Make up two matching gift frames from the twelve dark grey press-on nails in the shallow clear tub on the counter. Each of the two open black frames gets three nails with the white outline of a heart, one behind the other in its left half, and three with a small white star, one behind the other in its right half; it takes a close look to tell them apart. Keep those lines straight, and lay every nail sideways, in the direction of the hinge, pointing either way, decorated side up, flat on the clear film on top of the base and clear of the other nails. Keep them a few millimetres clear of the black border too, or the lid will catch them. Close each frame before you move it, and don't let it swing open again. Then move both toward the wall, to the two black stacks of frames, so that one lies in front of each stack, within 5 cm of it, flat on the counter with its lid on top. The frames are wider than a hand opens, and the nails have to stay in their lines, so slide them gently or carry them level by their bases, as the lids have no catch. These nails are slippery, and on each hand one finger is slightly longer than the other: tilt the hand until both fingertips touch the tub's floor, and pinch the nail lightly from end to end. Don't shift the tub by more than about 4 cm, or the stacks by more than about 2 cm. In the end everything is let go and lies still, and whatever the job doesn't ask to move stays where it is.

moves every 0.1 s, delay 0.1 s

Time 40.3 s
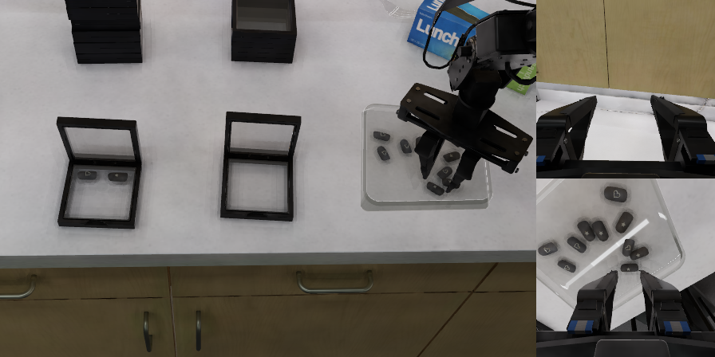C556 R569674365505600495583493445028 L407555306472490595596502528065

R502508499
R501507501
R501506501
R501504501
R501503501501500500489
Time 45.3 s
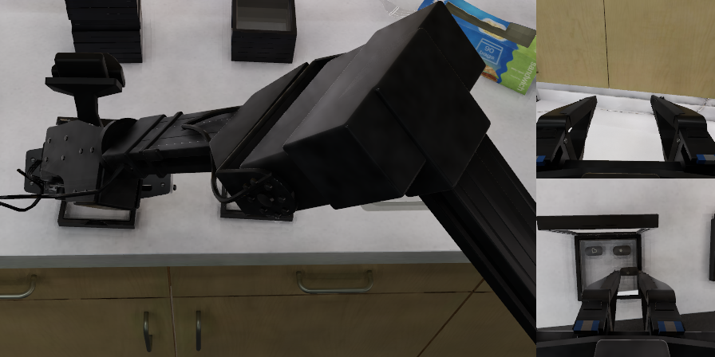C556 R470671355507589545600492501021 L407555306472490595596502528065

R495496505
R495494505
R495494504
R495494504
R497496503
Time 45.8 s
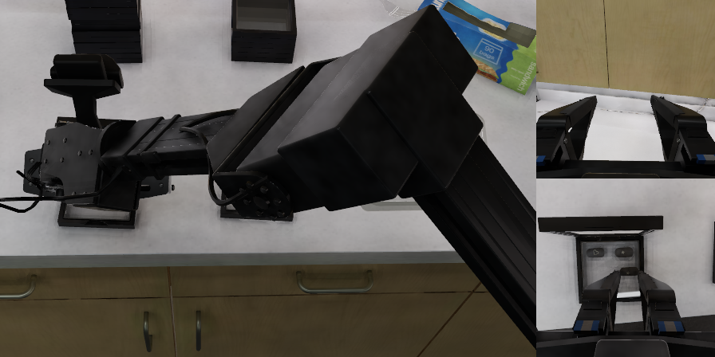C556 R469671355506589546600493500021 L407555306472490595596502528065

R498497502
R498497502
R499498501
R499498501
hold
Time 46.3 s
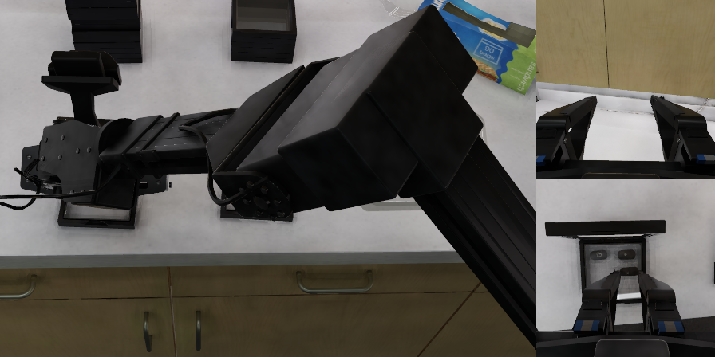C556 R468671356506588546600494500021 L407555306472490595596502528065

hold
R499502500
R499504500
R499506500
R500508499
R501507498
R500505499
R501504499
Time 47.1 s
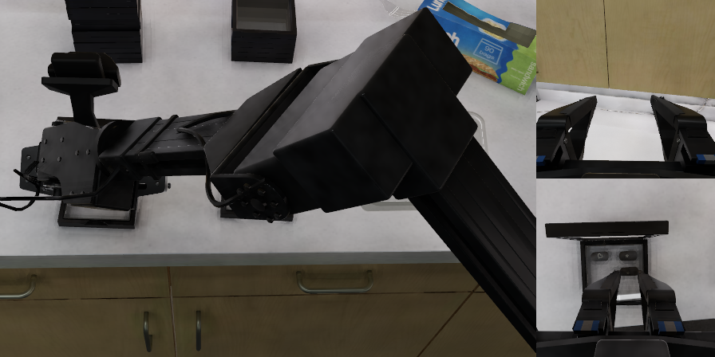C556 R468672356505588547600494500021 L407555306472490595596502528065

R501504498
R501503499
R501503499
hold
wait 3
R500500499500500500514
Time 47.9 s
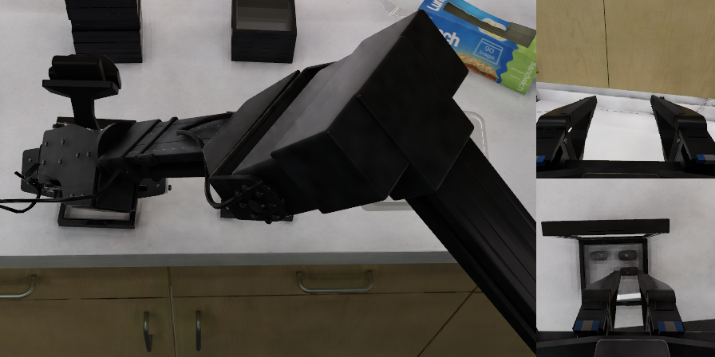C556 R468672356506588546600494500023 L407555306472490595596502528065

R500500499499500500506
hold
hold
hold
hold
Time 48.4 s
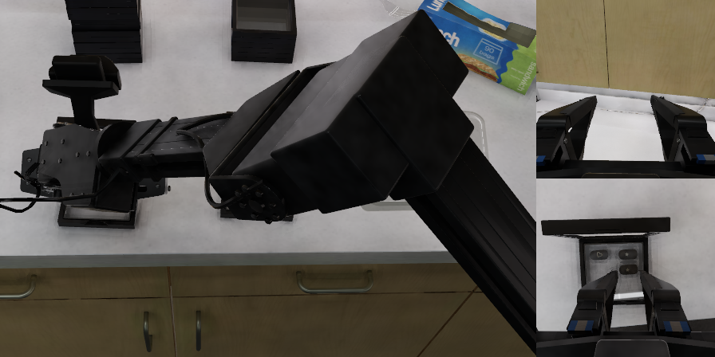C556 R468673356505589546600494500028 L407555306472490595596502528065

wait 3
R500492496
R499483492
R510473487499502498500
R520464484497502497500
R537471487494504495504
R552482492491506493500
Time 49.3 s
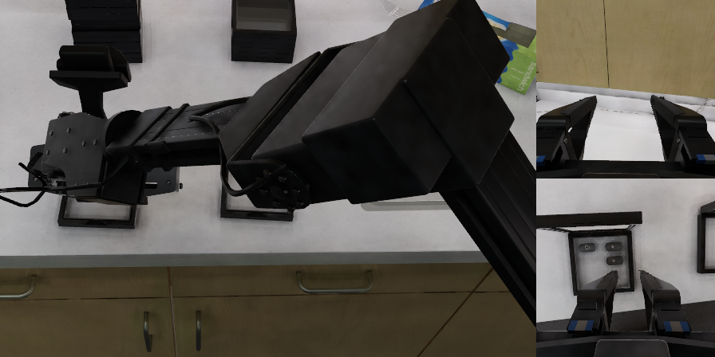C556 R475665351511590541599489498028 L407555306472490595596502528065

R563490498490508493500
R567492502489510493500
R566492501489511494500
R565493499489512495500
R565494500489513496500
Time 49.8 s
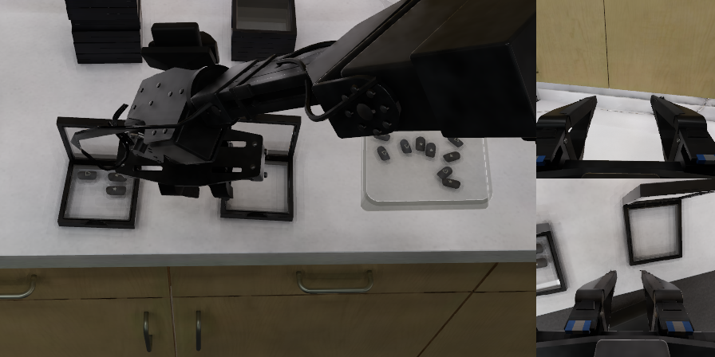C556 R503664351525594523597477488030 L407555306472490595596502528065

R565495501489514497500
R564496505489516499500
R563496508490517500500
R561495515492519502500
R559495519494519504500
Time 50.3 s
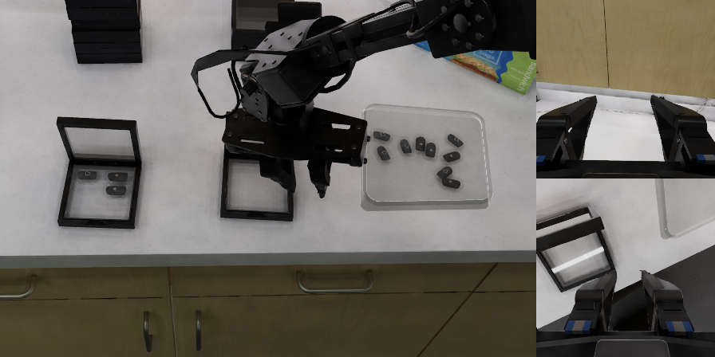C556 R531663355530596501591472470030 L407555306472490595596502528065

R556496526496519506500
R552495532498519507500
R550496535499518508500
R550500534500517508500
R550502534501515508500
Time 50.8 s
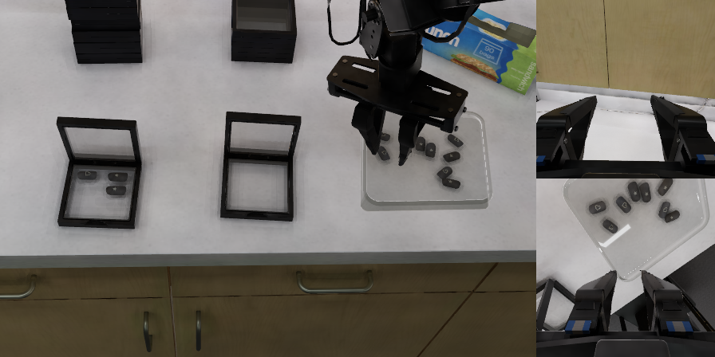C556 R555661369518598491582481447030 L407555306472490595596502528065

R550502534502514508500
R549503534503513507500
R549504534503512507500
R534514525503508505500
R520524514502505504500
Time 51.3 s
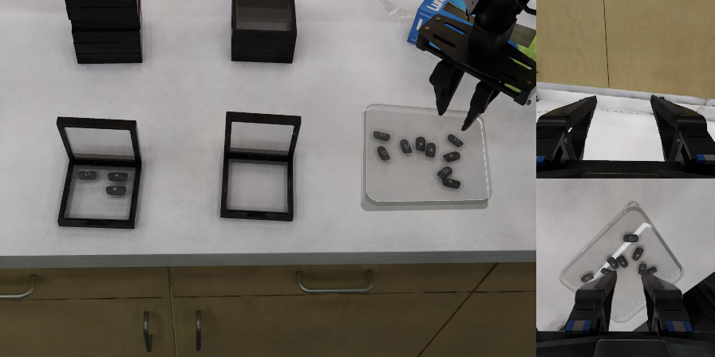C556 R578664384505600494572492431030 L407555306472490595596502528065

R505525506
R498520503
R497512501
R497505500
R497502500
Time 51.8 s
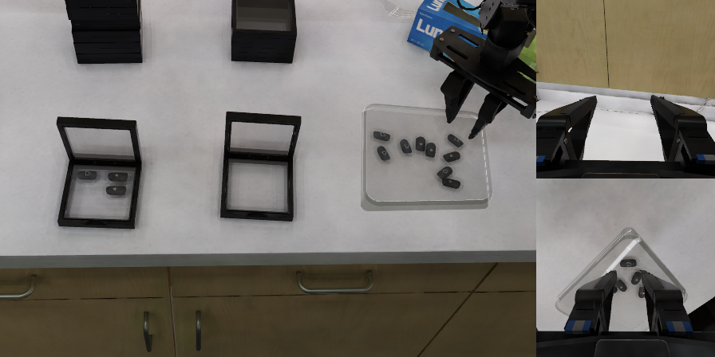C556 R579670385504600494571493430030 L407555306472490595596502528065

R498501500
R498501500
R498501500
R498501500
R498501500
R499501500
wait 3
R500506499
R501510499
R501509499
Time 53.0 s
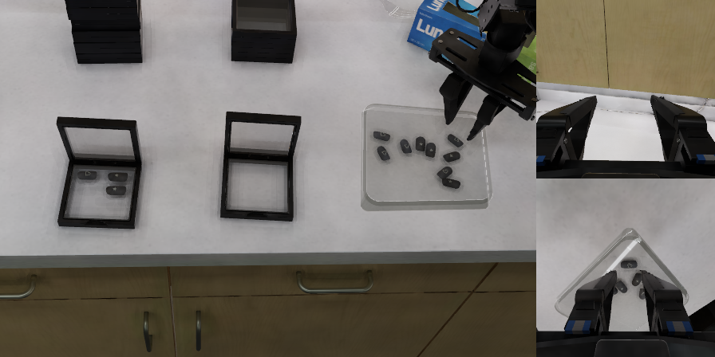C556 R579672385504600494571493430030 L407555306472490595596502528065

R501508499
R501508500
R501508500
R501507501
R501507500
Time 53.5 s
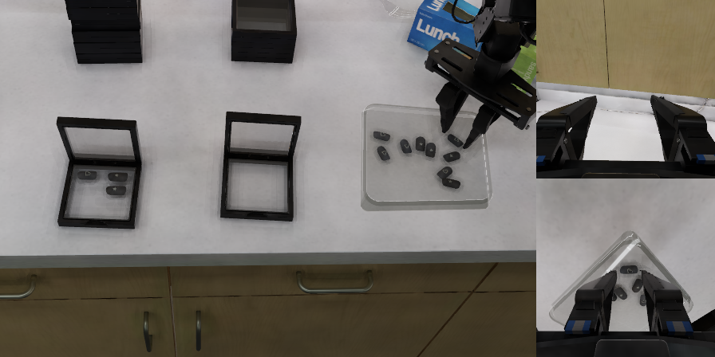C556 R579675385503600494571493430030 L407555306472490595596502528065

R501506499
R501504499
R501504499500501499485
R501503499499501500485
R502503498499500500491
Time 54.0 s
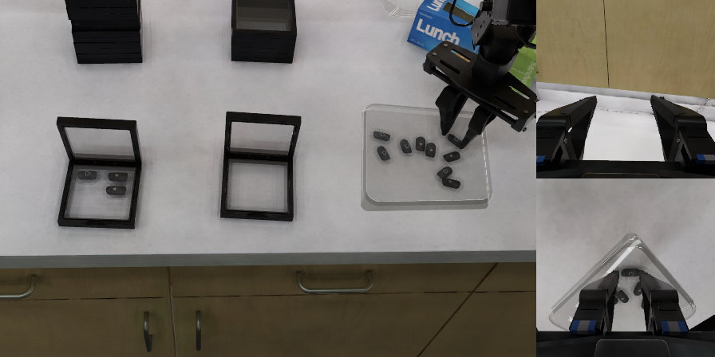C556 R578676385504600495572494430020 L407555306472490595596502528065

R502503497
R502503497
R502503497
R502503497499501500506
R502503497
R502503497
R502503497
R502503497
R502503497
R502503497
R502503497
R501491499
R501479500
R494465497499499499500
R488452497500498498500
